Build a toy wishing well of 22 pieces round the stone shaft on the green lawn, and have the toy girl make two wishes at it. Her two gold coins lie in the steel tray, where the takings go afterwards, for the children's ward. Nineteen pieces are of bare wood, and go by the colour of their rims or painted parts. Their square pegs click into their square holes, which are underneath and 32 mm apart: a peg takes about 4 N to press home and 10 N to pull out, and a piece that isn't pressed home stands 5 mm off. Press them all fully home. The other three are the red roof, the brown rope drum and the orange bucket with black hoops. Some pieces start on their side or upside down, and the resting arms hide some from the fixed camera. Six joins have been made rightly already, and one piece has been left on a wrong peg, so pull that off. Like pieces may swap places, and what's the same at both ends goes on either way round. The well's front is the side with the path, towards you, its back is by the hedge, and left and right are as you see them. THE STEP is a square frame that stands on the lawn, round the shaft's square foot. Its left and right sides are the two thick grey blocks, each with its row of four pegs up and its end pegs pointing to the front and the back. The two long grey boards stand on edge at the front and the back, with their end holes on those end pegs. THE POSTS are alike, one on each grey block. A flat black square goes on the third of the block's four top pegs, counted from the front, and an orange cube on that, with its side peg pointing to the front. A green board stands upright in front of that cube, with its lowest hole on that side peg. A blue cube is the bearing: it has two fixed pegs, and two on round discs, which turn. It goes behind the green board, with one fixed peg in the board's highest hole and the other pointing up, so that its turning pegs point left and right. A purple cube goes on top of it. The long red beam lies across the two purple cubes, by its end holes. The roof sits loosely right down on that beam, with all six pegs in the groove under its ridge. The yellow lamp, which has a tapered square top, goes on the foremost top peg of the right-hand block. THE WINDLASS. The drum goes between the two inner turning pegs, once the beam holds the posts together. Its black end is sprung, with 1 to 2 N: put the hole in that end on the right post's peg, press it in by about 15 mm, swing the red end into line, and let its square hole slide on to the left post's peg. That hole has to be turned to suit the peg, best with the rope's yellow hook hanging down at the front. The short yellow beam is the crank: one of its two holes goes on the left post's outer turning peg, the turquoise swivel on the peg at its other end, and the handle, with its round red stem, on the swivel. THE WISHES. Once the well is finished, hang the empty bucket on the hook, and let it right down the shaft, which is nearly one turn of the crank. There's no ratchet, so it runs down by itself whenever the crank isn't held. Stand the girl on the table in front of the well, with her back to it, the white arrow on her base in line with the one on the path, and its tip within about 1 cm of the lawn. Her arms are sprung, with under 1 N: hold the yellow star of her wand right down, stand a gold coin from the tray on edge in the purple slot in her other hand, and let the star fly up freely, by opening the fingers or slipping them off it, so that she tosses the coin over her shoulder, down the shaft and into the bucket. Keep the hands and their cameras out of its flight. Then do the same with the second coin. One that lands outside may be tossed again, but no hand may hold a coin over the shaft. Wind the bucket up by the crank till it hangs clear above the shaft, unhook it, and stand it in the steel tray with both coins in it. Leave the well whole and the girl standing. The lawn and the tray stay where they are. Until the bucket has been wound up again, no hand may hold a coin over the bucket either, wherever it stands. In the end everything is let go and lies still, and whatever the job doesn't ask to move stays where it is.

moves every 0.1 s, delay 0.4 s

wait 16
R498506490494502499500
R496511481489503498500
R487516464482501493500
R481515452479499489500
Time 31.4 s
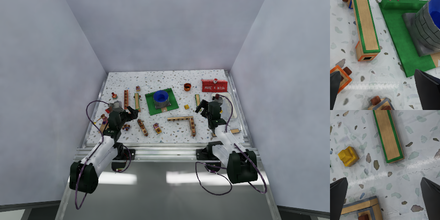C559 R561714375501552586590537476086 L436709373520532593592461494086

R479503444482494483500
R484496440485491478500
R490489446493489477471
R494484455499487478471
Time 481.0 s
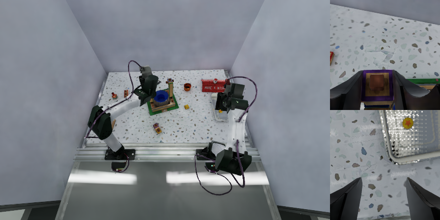C559 R583689364509577564599500486051 L465674411471523593596503529031

L493515492494499505490
L495514494494499505490
L496514495494500504490
L496514496494500504490
L496514496494500504490
L497514496495500504490
L498496497498500501490
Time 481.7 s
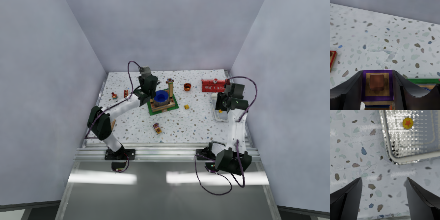C559 R583689364509577564599500486051 L464674410470522593595504530031

L497477498501500499490
L498476499502500498490
L500476500503500497490
L505485504504501496490
L508495507503502497490
L510489508504502496490
L511484510506502495490
L509489508505501496490
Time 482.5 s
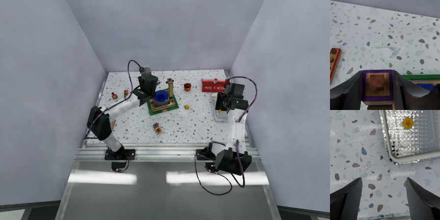C559 R583689364509577564599500486051 L463675409470525592595508529031

L507495507503501497490
L506492506504501497490
L506490506504501496490
L506490506504501496490
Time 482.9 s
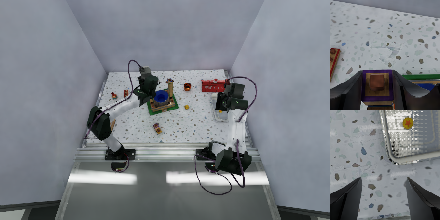C559 R583689364509577564599500486051 L463675410470525592595507529031

L506490506504501496490
L506490506504501496490
L507490506504501496490
L506490506504501497490
L505491505504500497490
L504491505504500497490
L504490504503500497490
L503491504503500498490
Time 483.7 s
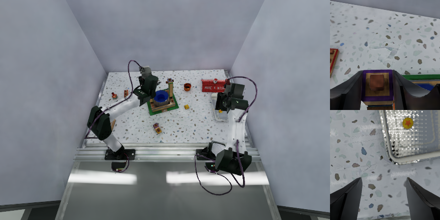C559 R583689364509577564599500486051 L464675410471525592596507529031

L503491504503500498490
L503491504503500498490
L503491504503500498490
L503491504503500498490
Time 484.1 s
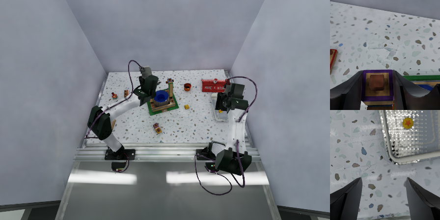C559 R583689364509577564599500486051 L464675410471524593596506528031

L503491504503500498490
L503491504503500498490
L502491503503500498490
L502491502
L501491502
L501492501
L501492501
L501492501
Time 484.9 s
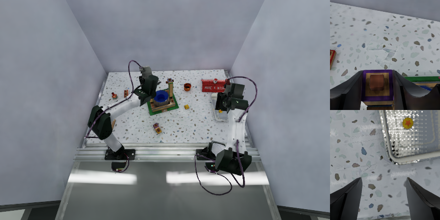C559 R583689364509577564599500486051 L465675411471524593596505529031

L500492501
L500492501
L500492501
L501492501
L500492501
L500492501
L500493501
L501493501
L501493501
L500493501
L500493501
L500493501
L501493501
L501493501
L500482500
L499471499502500498490
L499471499503500498490
L499479499503500498490
L498500499501500501490
L498512501499499503490
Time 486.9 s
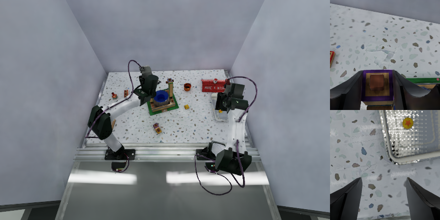C559 R583689364509577564599500486051 L465673411471523593596503529031

L499507502500499502490
L500502502501499501490
L499508500499499502490
L497513498498499503490
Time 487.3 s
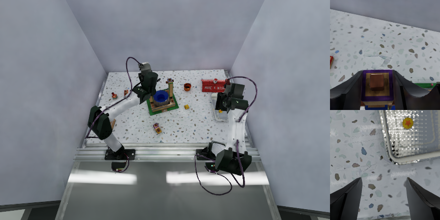C559 R583689364509577564599500486051 L466668412472521594596501529031

L497512498498499503490
L498511498499500502490
L498511498
L497510498
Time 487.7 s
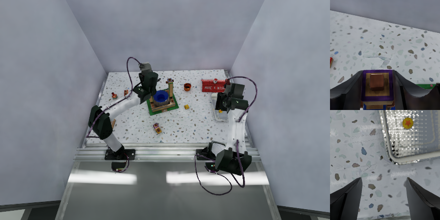C559 R583689364509577564599500486051 L466669412472521594596501528031

L497508498
L498507499
L498507498
L498507498
L498507498
